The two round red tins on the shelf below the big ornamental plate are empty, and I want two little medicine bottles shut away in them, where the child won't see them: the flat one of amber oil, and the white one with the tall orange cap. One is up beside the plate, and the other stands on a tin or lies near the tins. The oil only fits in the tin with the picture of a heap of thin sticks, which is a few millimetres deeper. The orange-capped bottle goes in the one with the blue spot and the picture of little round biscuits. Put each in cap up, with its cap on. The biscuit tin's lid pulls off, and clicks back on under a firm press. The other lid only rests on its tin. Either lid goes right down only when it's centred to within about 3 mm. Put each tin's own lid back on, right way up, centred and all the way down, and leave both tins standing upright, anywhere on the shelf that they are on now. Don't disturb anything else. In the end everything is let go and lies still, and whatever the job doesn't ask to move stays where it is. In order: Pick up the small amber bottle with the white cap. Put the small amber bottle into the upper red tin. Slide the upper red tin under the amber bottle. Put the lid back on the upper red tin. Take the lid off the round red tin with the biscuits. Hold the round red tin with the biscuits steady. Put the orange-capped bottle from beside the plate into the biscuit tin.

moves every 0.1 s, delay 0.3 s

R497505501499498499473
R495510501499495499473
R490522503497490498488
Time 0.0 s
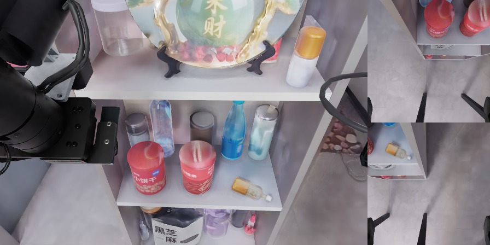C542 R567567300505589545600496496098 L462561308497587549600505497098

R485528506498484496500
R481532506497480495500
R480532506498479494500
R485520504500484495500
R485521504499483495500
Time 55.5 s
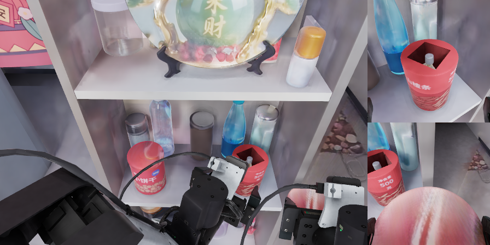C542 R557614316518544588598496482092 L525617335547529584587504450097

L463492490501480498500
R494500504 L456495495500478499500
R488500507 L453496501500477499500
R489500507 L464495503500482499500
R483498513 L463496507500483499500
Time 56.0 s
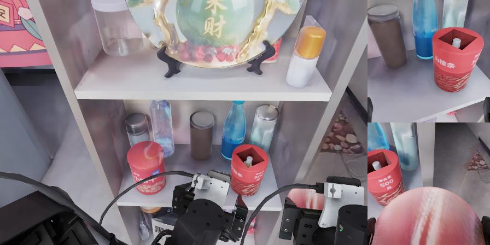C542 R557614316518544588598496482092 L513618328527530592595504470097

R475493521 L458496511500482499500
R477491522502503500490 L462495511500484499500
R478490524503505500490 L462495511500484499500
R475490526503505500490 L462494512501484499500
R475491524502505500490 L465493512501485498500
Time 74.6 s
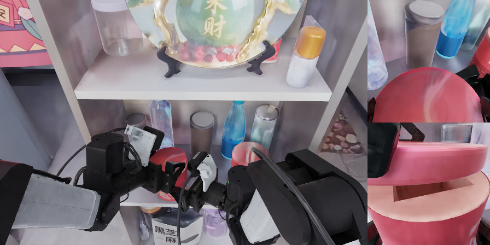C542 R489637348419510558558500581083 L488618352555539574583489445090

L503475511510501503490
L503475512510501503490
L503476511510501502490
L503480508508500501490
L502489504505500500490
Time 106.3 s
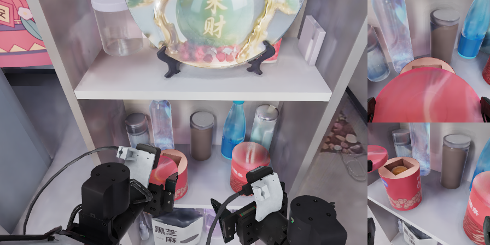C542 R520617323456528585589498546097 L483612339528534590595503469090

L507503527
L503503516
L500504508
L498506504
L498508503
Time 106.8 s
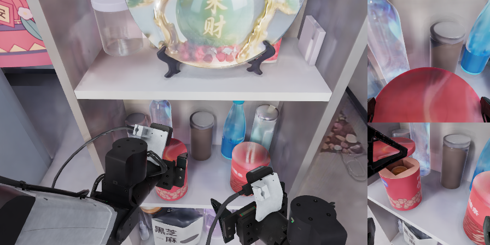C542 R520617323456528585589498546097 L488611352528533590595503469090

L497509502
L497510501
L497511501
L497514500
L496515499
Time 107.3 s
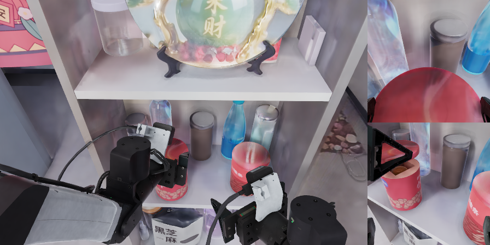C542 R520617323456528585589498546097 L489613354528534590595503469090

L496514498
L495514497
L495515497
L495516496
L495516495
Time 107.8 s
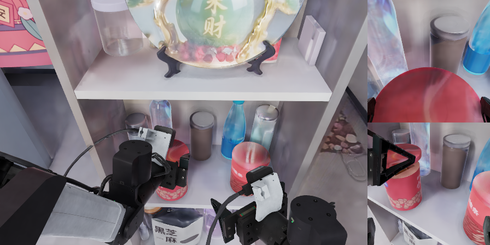C542 R520617323456528585589498546097 L489616355528533590595503469090

L495515495
L494513495
L494512494
L495511494
L494511494
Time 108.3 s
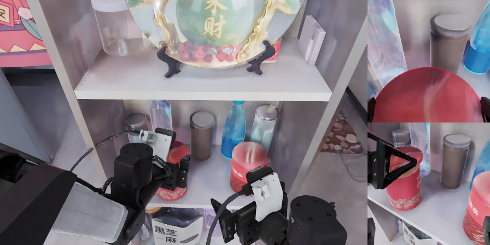C542 R520617323456528585589498546097 L489618356529532590595503469090

L494511494
L496510495
L497507497
L498505498
L498504498
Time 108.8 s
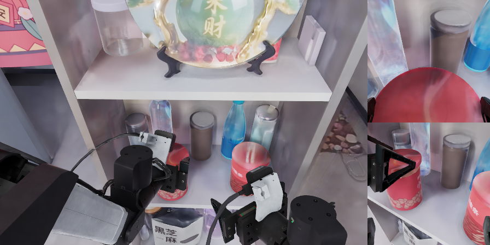C542 R520617323456528585589498546097 L489619355528533590595503469090

L498504499
L499504499
L499504499
L499504499
L499503499
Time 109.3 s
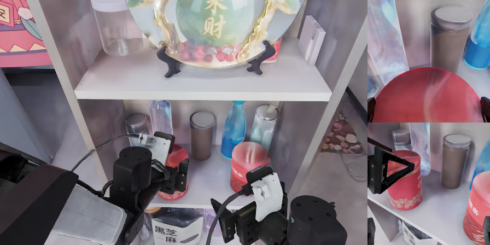C542 R520617323456528585589498546097 L488620354529533590595503469090

L499503499
L499503499
L499503499
L499503499
L499503499
L499503499
L499503499
L499503499
L500503499
L499503499
L499502499
L498515494496499502490
L496525490493499503490
L495532487490500504490
L496536485489499505490
L496539484488498505490
L496543483487497506490
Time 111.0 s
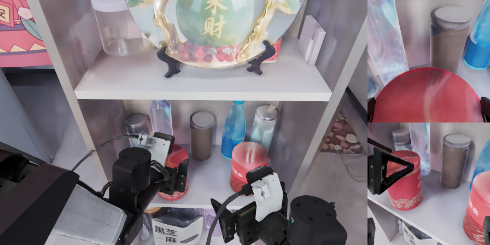C542 R520617323456528585589498546097 L488620354529533590595503469090

L495546482486496506490
L493548481486495506490
L493550480485496506490
L493550479485496506490
L493546480485493506490
L493547480485490507490
L492546480485499505490
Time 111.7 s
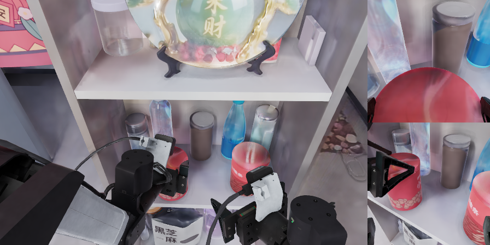C542 R520617323456528585589498546097 L488621354527534590595504470090

L491546481485509504490
L494547479484515503490
L494547479484516503490
L496547478484506504490
L497547478485495505490
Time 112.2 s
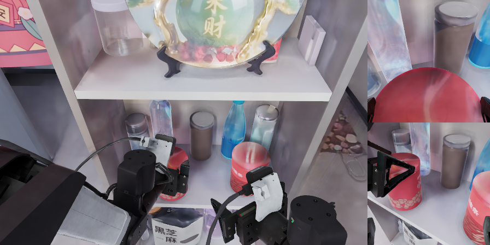C542 R520617323456528585589498546097 L488621354527534590595504470090

L496547478485493506490
L493547479485493505490
L493547479485496505490
L494547479485497505490
L494547479485497505490
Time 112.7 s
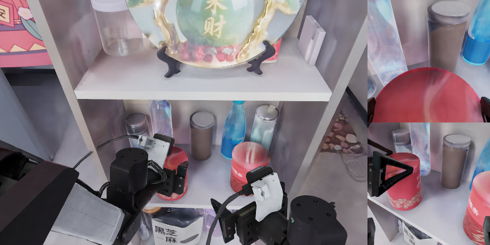C542 R520617323456528585589498546097 L488621354531534589594504465090

L494547479485497505490
L494547479485497505490
L494547479485497505490
L494533485489497503490
L495518490494497502490
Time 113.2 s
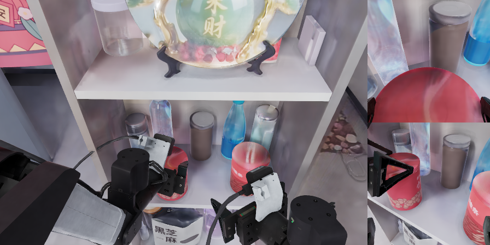C542 R520617323456528585589498546097 L488621354530534589594504466090

L496505495498497500490
L498492500502497498490
L498492501501498499514
L499496499500498499509
L500495499500498499506
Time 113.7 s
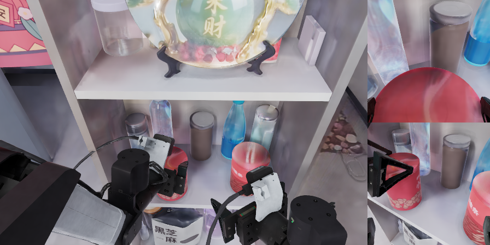C542 R520617323456528585589498546097 L488621354530533589594504467090

L503481506505499497500
L505477509506499497500
L505477508506499497500
L504475507506499497500
L503474506506499497500
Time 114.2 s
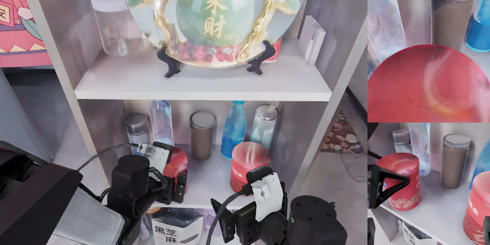C542 R520617323456528585589498546097 L487626351528539587594504467097

L502469502506500497500
L501467497505500497500
L498466491504500498500
L496469485503500498500
L494474478
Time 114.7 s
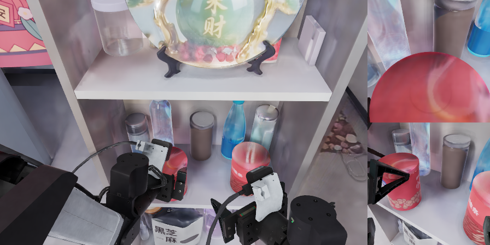C542 R520617323456528585589498546097 L486623351527537589595504469097

L492477474
L492483470
L493487472
L495491475
L499493485
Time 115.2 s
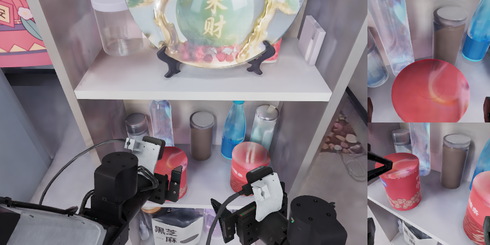C542 R520617323456528585589498546097 L483614344528536589595503469097

L500494487
L500494487
L500495486
L501494488
L501495488
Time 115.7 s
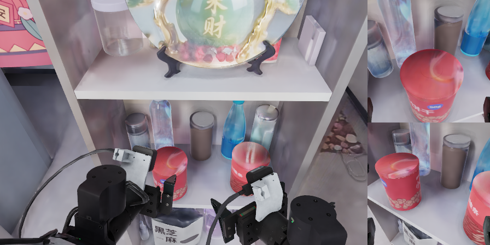C542 R520617323456528585589498546097 L480612336527535590595503470097

L502495490
L502495491
L502495490
L502495491
L503495494
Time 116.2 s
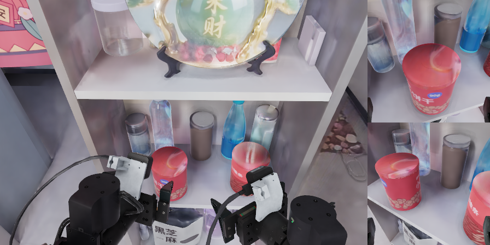C542 R520617323456528585589498546097 L479612332527535590595503470097

L503496496
L504496496
L504496496
L504496497
L503497498
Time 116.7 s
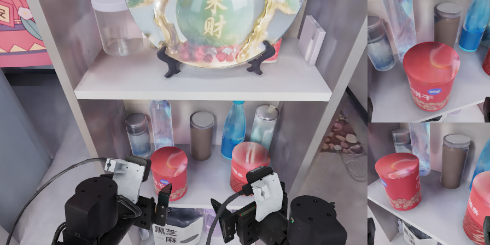C542 R520617323456528585589498546097 L478612331527535590595503470097

L502498499
L501498499
hold
hold
hold
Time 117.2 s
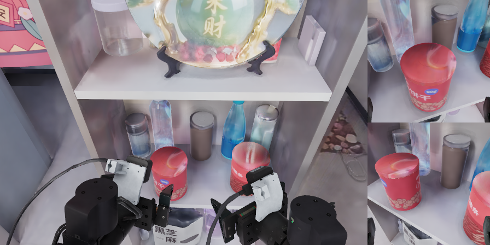C542 R520617323456528585589498546097 L479611330528534590595503469097

hold
hold
hold
hold
hold
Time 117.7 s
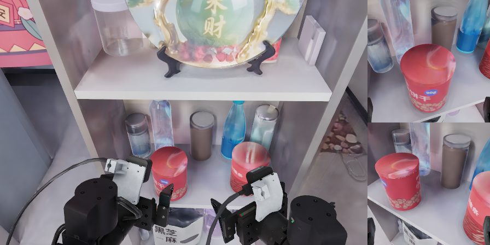C542 R520617323456528585589498546097 L479611330528534590595503469097

hold
hold
hold
hold
hold
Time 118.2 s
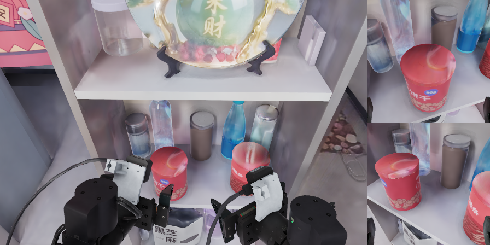C542 R520617323456528585589498546097 L479611330528534590595503469097

hold
hold
hold
hold
hold
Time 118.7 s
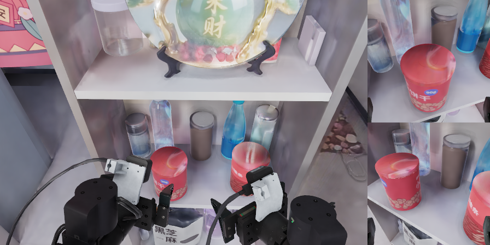C542 R520617323456528585589498546097 L479611330528534590595503469097

done
